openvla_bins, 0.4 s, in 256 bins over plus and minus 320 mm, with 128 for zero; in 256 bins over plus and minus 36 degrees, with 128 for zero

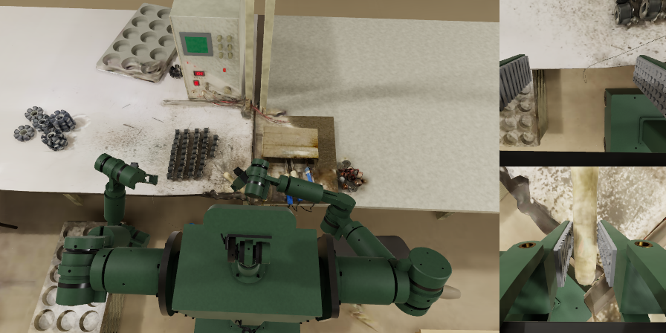R -51 78 1290, -25 25 94, 72 -60 35, 22. L -424 63 1219, 0 21 98, 100 6 -2, 85. Camera 1200, 1 -49 -87

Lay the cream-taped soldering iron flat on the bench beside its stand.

128 130 132 128 128 128 30 128 128 128 128 128 128 255
